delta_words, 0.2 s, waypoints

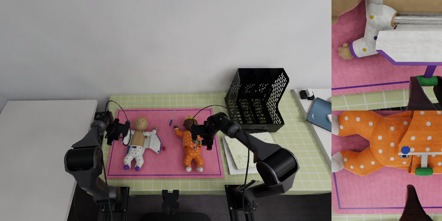R 174 825 337, -10 99 1, 1 -1 100, 37. L -287 860 376, -1 100 1, -13 1 -99, 21. Camera 934, -2 85 53, 100 2 0

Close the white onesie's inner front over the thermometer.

R up 1 tipaway 0 open 1 L right 40 up 30 tipaway 1 ccw 1 close 7
